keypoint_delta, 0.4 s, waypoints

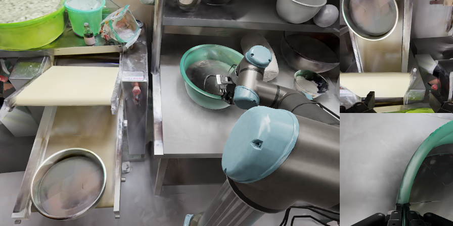R 314 722 619, -3 97 26, -8 -26 96, 7. L -398 440 342, -5 88 48, -100 -1 -9, 87. Camera 875, 9 81 58, 99 -11 0

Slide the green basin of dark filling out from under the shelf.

R502498483500498508501501495
